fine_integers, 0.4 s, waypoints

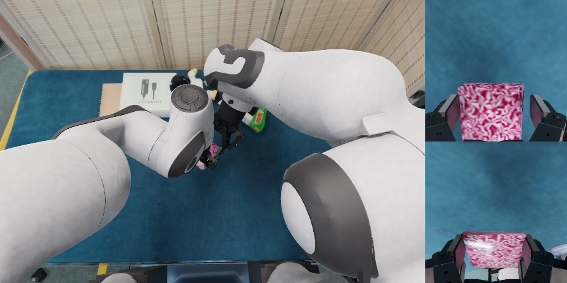R 413 -42 127, -46 46 -76, -70 -71 0, 53. L 374 0 130, -1 1 -100, 70 71 0, 64. Camera 114 -30 875, 38 -2 -92, -6 -100 0
41323,-4249,12675,-25209,10371,9252,5323,37449,13,12969,-11923,-28980,-45,6363

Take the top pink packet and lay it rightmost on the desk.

41397,-4348,12629,-25244,10450,9175,4488,37358,-25,13018,-11924,-28989,-24,7817
